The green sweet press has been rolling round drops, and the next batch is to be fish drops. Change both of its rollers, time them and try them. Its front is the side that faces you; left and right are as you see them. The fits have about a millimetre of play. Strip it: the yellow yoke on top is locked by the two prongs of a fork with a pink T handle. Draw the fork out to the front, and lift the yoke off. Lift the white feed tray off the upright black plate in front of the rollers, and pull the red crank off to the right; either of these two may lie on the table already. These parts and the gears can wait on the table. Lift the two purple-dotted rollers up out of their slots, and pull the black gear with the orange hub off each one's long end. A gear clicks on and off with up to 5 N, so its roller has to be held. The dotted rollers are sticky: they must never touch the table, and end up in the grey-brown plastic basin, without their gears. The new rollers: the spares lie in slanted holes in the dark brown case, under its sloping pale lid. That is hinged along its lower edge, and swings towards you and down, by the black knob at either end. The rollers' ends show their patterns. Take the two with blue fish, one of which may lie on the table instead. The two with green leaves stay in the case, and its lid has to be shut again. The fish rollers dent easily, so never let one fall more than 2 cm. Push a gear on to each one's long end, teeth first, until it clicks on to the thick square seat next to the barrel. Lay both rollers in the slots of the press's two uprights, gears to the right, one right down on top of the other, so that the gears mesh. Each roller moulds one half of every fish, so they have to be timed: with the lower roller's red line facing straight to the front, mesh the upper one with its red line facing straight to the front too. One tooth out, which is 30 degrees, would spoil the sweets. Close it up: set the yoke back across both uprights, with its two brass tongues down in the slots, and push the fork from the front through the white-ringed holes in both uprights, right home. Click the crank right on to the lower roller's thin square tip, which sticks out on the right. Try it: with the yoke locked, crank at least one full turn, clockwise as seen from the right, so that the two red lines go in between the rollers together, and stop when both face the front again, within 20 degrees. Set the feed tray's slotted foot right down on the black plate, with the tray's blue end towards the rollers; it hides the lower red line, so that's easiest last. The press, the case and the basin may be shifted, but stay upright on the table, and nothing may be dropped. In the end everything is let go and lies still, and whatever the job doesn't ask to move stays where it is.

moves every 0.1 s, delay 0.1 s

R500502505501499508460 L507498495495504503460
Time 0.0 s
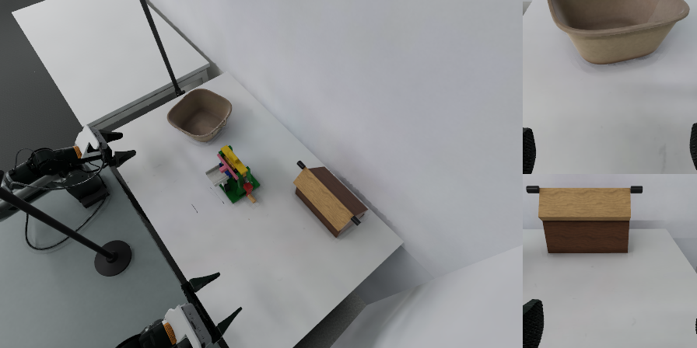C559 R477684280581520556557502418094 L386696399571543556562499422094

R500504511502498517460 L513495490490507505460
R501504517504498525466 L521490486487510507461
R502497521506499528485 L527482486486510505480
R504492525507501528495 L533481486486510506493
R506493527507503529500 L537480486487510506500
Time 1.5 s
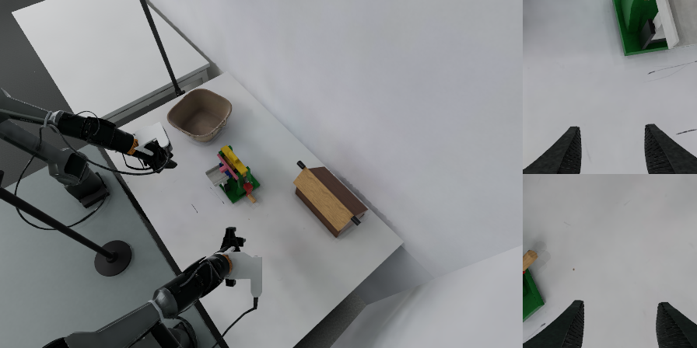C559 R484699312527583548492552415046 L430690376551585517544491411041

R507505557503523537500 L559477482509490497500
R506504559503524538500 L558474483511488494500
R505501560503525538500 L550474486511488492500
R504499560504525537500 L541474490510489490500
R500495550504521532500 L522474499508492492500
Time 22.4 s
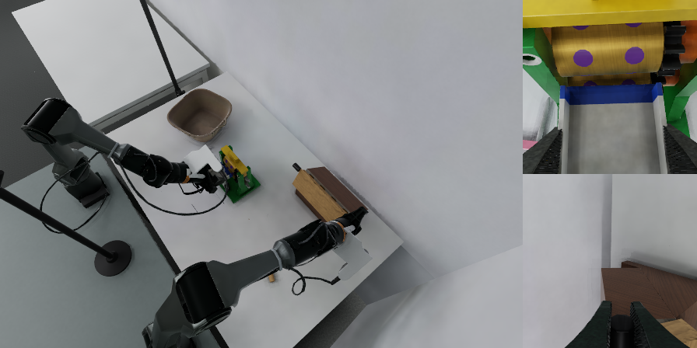C559 R558687318559572536441569458015 L462699370554575539558501418058

R471520478495500507500 L495477497500498497490
R474527481495500507500 L488479492
R476533482495500507500 L481480488
R482538486495500507500 L469488495497502504490
R486542489495500507500 L461495504495506509490
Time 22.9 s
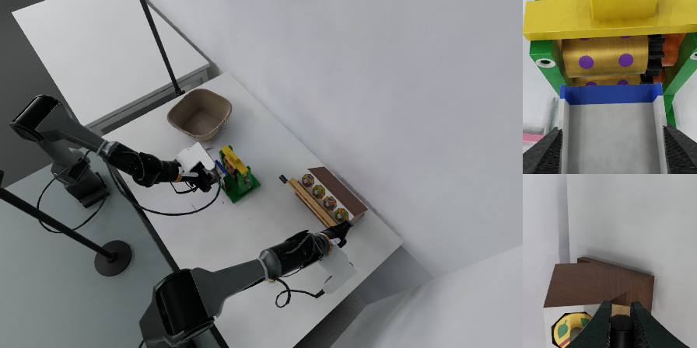C559 R548694312554578532436562455015 L457693367556574538557500418058

R492544494495500507500 L455502513493510513490
R496545497496500507500 L455506518492513512490
R499535499497500505500 L456509518491513509490
R500521500 L457510517491513506490
R500510500 L459510516492512503490
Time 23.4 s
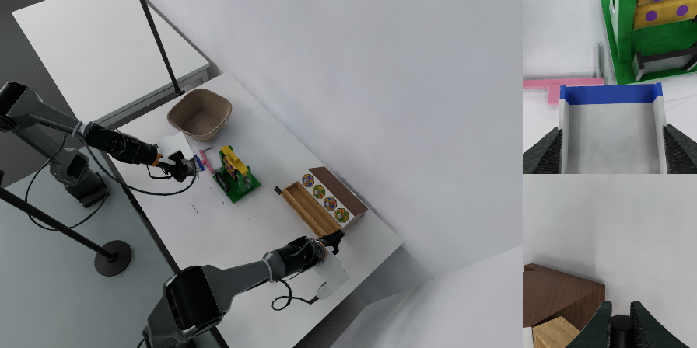C559 R546706310548583528432555451015 L437696378545586525544503410058

R500506500 L460509515492511500490
R500506500500500500520 L462508514494508496490
R500506500500500500520 L463508514495506493490
R498507499500500501511 L464508515498503491490
R496508498 L466507516500501489490
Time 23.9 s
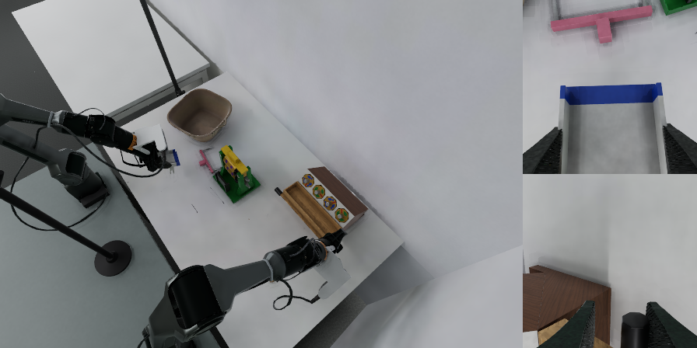C559 R548706311550582529434557452034 L415701387546588516533500406058

R495508498 L470506515502498488490
R496505498 L475505515504497487490
R491492494 L485508512503496488490
R485481491 L494511510502496489490
R480473496500498500536 L503514508501495492490
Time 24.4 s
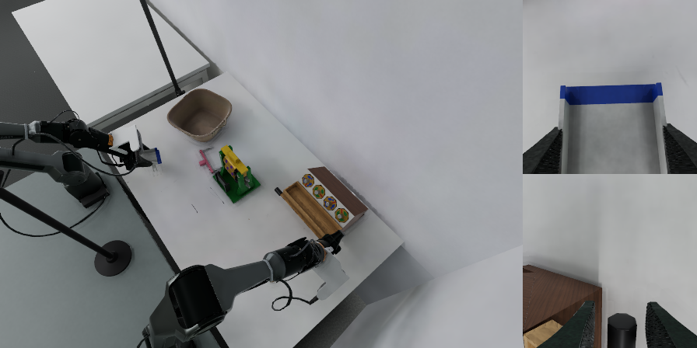C559 R545706309548583528433555451034 L401706391554582518530501405058

R478469502501497499536 L507516508500494494490
R476475518501493498522 L509510509499493495490
R474483531500490498500 L508505509499494497490
R466487547498483497500 L506501508498494497490
R460487556495478495500 L505500508498494498490
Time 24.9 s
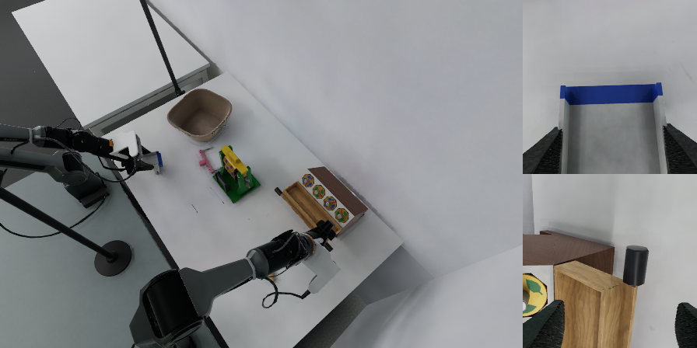C559 R537697316548581533438558447069 L402710391558579519529502404058

R453484559490472492500 L504501507498493499490
R451481559486469489500 L504501507498493499490
R451478553482468486500 L503503506498494499490
R452478547479467484500 L503504503498497499490
R455477539477469481500 L502505501
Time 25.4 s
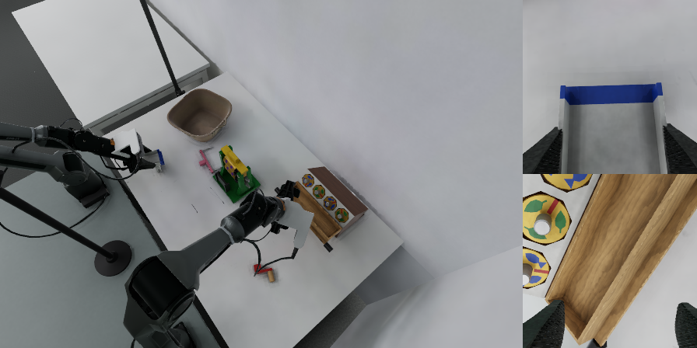C559 R517693341542582539472552419069 L403710393558579522535500406058

R458477534475471479500 L501507499
R460475529475473475500 L500506498
R460471527475475472500 L498506497
R456467527478477471500 L498506496
R453464528481478470500 L497506495
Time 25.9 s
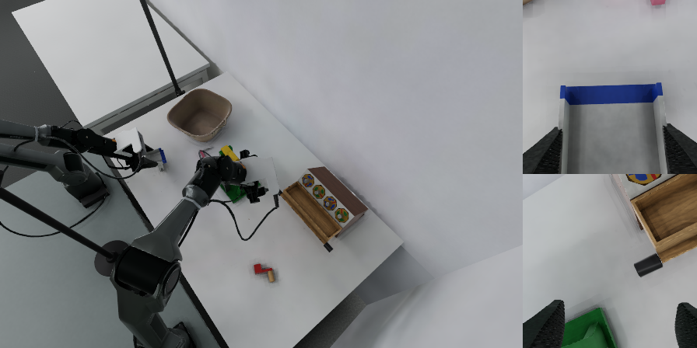C559 R497683358550580533523525406069 L404710394559577523536500407058

R447470526486479475500 L497506495498501502536
R445477524490481479500 L497506494498501502536
R455488516494486487500 L498505495498501501525
R465494510496489491500 L501501497499502500505
R486495503497495494500 L501499498
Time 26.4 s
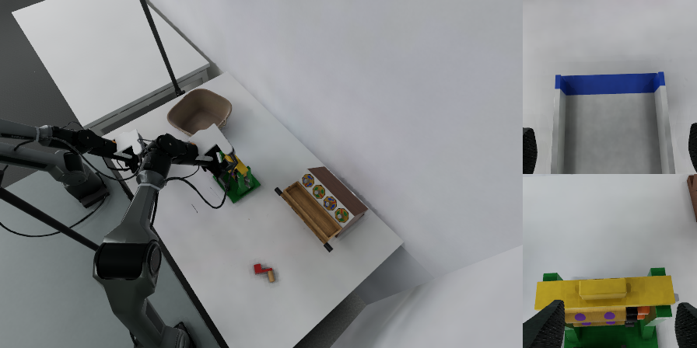C559 R470676372554573541557504418069 L403712393558579522536500407093

R500494499498499494500 L501499498
R508493497499502494500 L499495495498501498500
R510492496499503495500 L496491494499502497500
R509492496499502495500 L495490495
R510493496499502494500 L495493497500501500500
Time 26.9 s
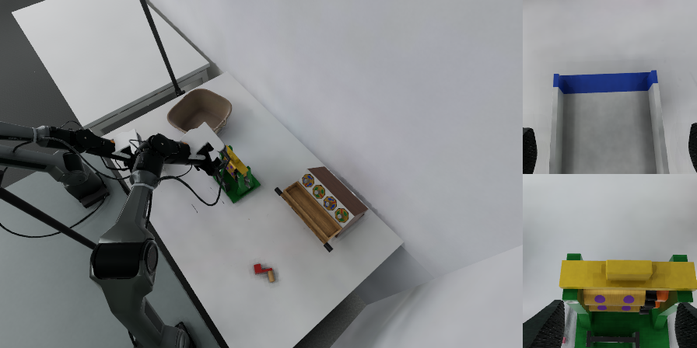C559 R467677372554573542559503419069 L402710391560578519533498406093

R509494496499502495500 L495493500501499501500
R507495497499502496500 L496491503501497501500
R503496498 L495481503502497500500
R501498499 L494472502
L498468509504501502500
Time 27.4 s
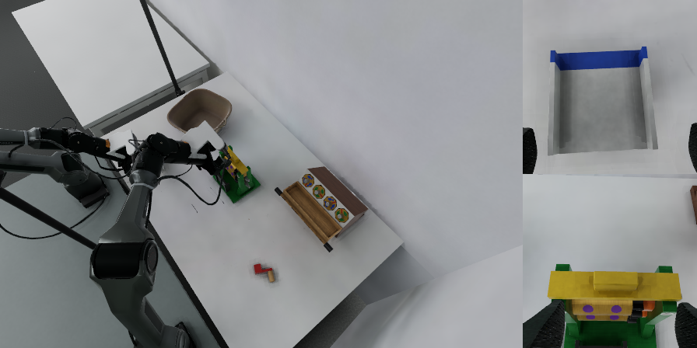C559 R470675371558571541558499419069 L398708390556581519534498406093

L504469517505502506500
L517472528507504508500
L526475535508506510500
L534480541508508512500
L538481545509511512500
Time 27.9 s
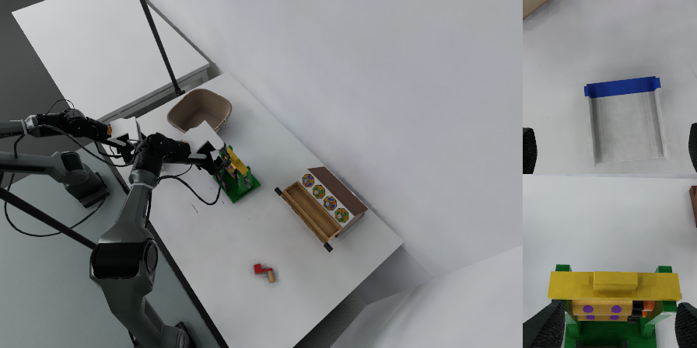C559 R470675371558571541558499419069 L404698398545587520526508404093

L540482547510513512500
L541482547511514512500
L541482547512514511461
L540481547512514510461
L540480546513514509475
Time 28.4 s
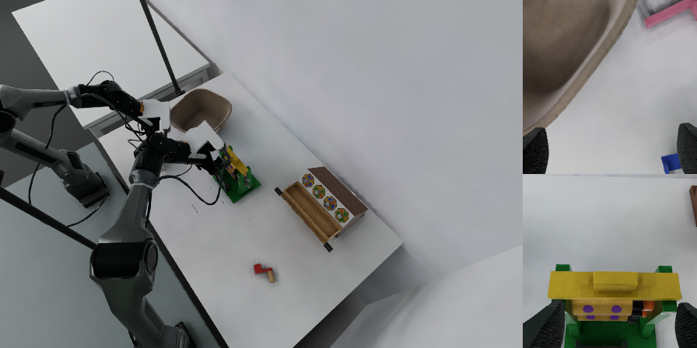C559 R470675371558571541558499419069 L420695416529593522505521402059

L539478545514514508494
L538476545515513508500
L538473543515513507500
L538471542515513506500
L537469542516512505500
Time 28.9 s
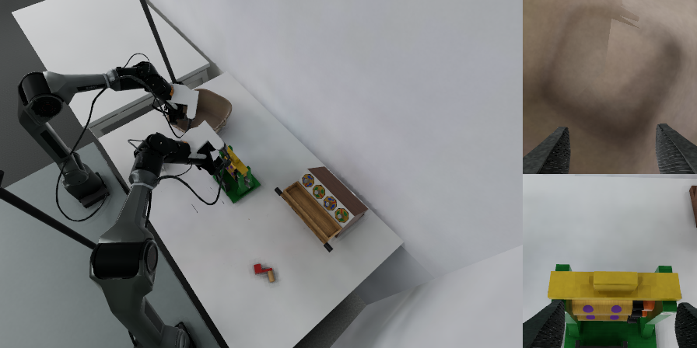C559 R470675371558571541558499419069 L436693433519593530485533407054

L533469538516511504500
L529468534515509503500
L518470522512506500500
L509471511509504497500
L503471505507502496500
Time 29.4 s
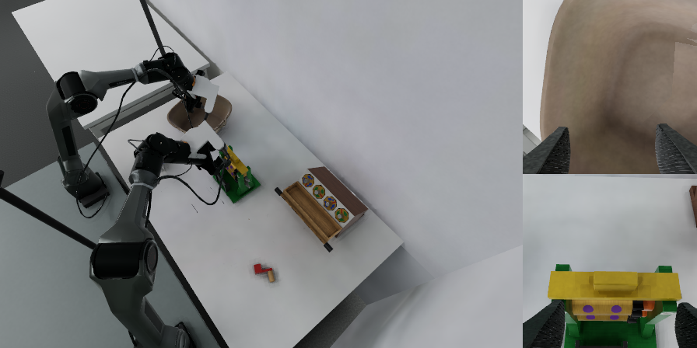C559 R470675371558571541558499419069 L446692444515592538472540413054

L502470504507502495500
L502470503507502495500
L502470503506502495500
L502472503506501495500
L502479502504501496500
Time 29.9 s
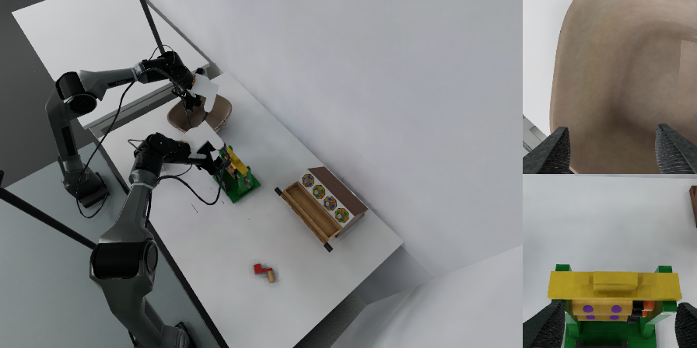C559 R470675371558571541558499419069 L447688444517590540471544415054

L501488501502500497500
L501495501
hold
hold
hold
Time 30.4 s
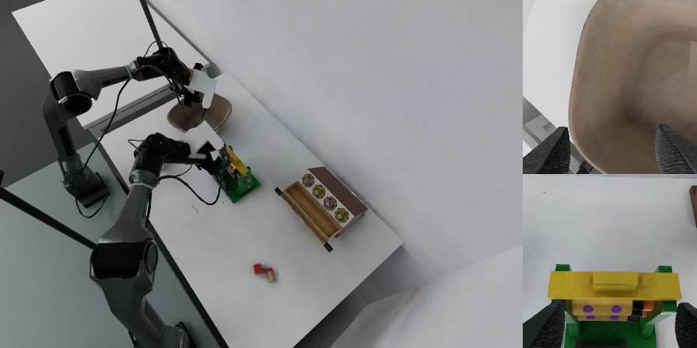C559 R470675371558571541558499419069 L447685445519589542472546416054

R506506505
R511513509
R516518513501500500500
R519518516503499500500
R520516517504499500500
R519515517504499500500
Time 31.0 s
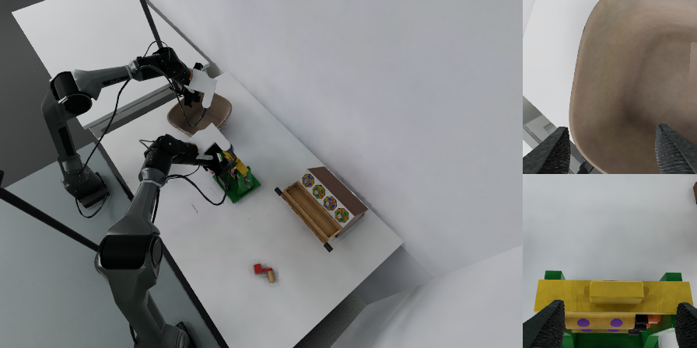C559 R474681374558571539558498418069 L447685445519589542472546416054

R513510512
R507502507
R504496504
R503496503
R503496503
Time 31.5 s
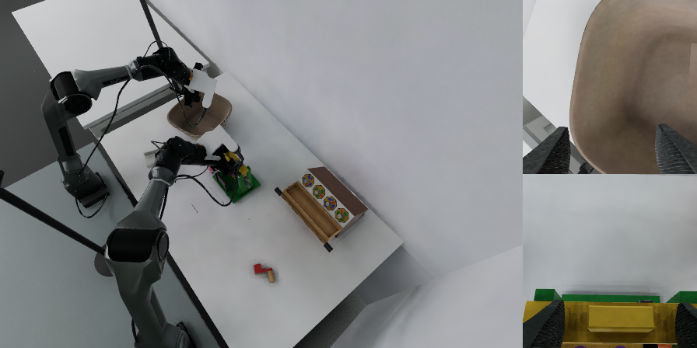C559 R477686377558570540558499419069 L447685445519589542472546416054

R503496503
R502496502502500500460
R501496501501500500460
R500497501501500500470
R500497501501500500489
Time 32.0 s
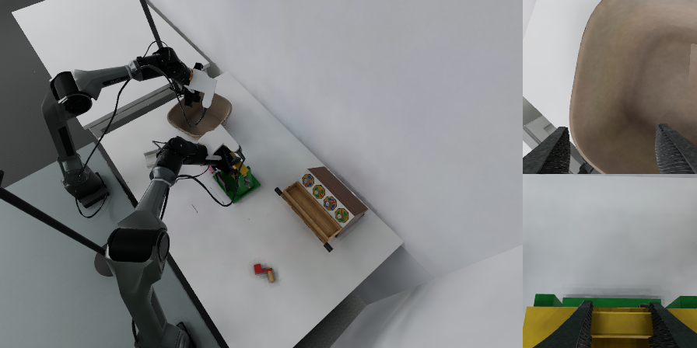C559 R478686378558570541558499419036 L447685445519589542472546416054

R500497501500500500490
R500498501500500500490
R500498501
R500486500
R500474499
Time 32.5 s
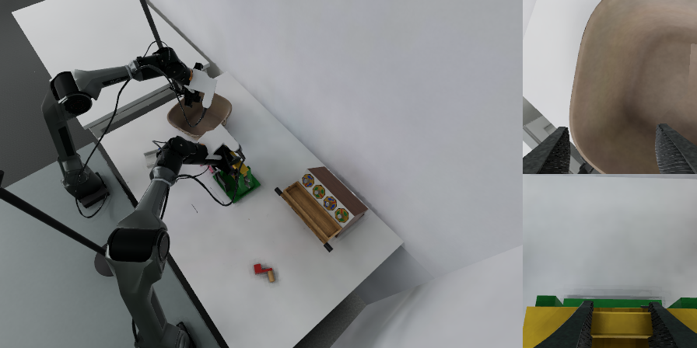C559 R478685378558570541558500419036 L447685445519589542472546416054

R500468498
R501466497
R501471495
R502476492500499500490
R503485488499499502490 L502506494505506505500
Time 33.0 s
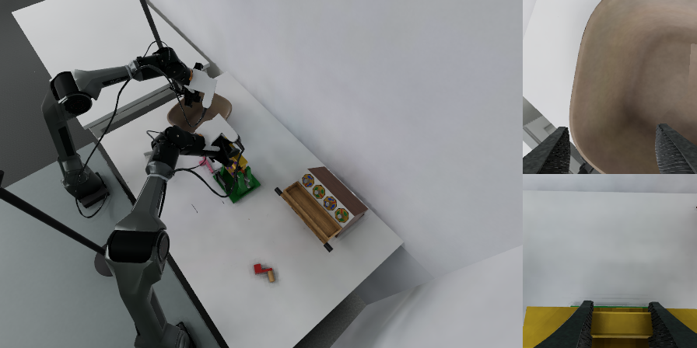C559 R478675378558570541558500419036 L447685445519589542472546416054

R504491485498498503490 L504512488509511509500
R507497472497497505490 L509518472514520515500
R509503461495495507490 L513520459516526518500
R512510449495494510490 L515512443508522512500
R512513443496493511490 L515504433499516505500
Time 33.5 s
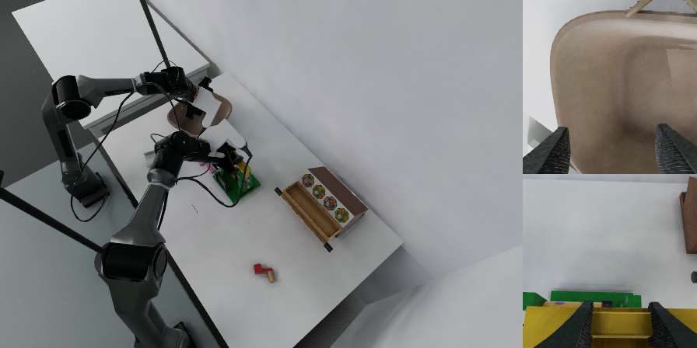C559 R482673365551576539560500420036 L452691431518585549446550433054

R511517440498493511490 L514492428485505497500
R510520440499493511490 L512485426475498494500
R509524442502495510490 L512479425470496493500
R508527444504496509490 L514474425470498492500
R508529445506499507490 L518478425477504494500
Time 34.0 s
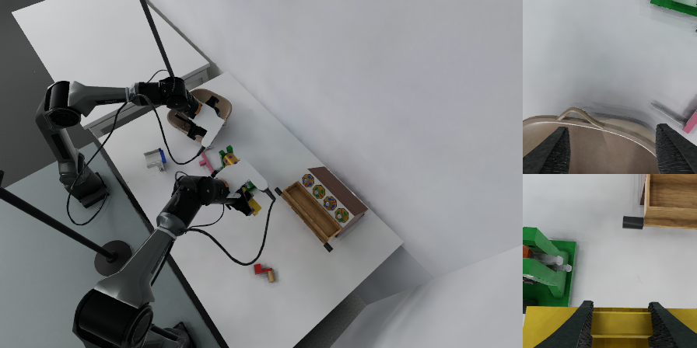C559 R488679336539583539564506423036 L460684403530593523447536423054

R508531446507501506490 L521484423483509495500
R510532446508504503490 L521503434500516499500
R512533445509507501490 L520520447514520502500
R515534442509511497490 L517527466519519503500
R517535440508514495490 L514525481520516502500
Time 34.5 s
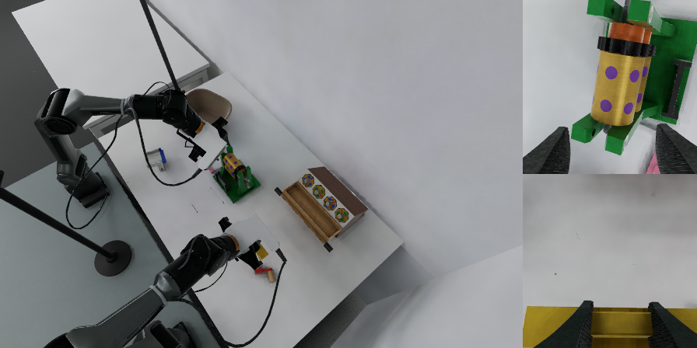C559 R492689311540581542560512420036 L468682378537592513434536434054

R518534438506517492490 L506517493513509501500
R519532435504519490490 L501511500507504501500
R517528437501520490490 L498507502503501501500
R515525439499521490490 L498506502
R512522453498518493490 L497506502
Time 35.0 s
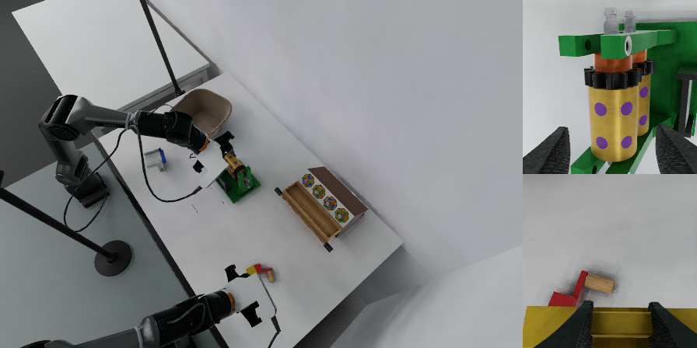C559 R496701280561573531541505409036 L471686374540589521428544447054

R510520464498515495490 L497505502
R507525479499511498490 L498504501
R506531488499509499490 L499502501
R504532494500507500490 L499502500
R503529497501506501490
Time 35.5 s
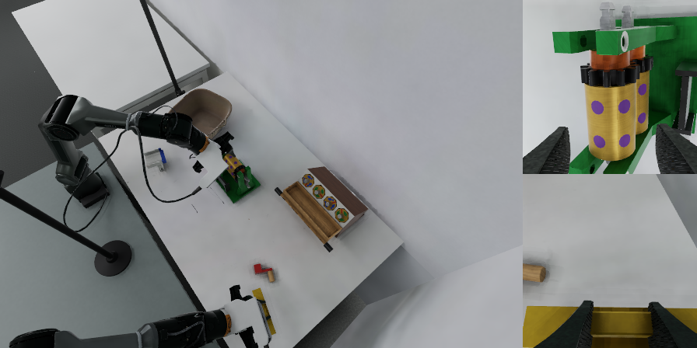C559 R498709271568571521530499405036 L471687375539589522427544447054

R503519498502505501490
R502513499502504501490
R501510499501503501490
R501510499501504502490
R500510498501504502536
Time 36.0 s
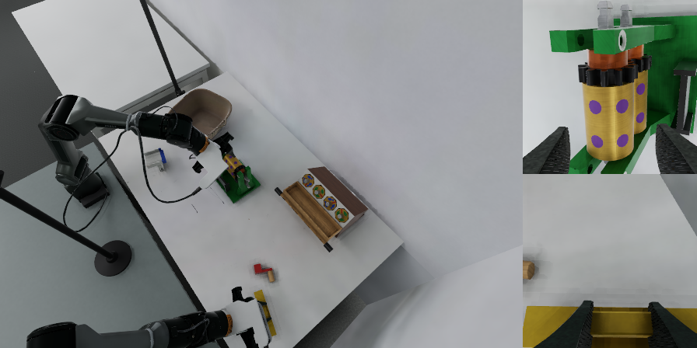C559 R499711271568570520530499405036 L471687375539590522428544447054

R500509498501504502535
R500507498501503502525
R499506498500502502505
R499505499
R499503499
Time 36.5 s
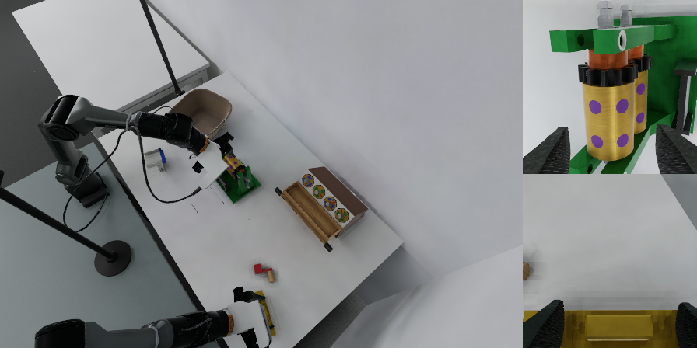C559 R499713270568571519526500403070 L471687375539590522428544447054

hold
R493495498
R487489497500499501500
R482485496501498501500
R480484496502497502500
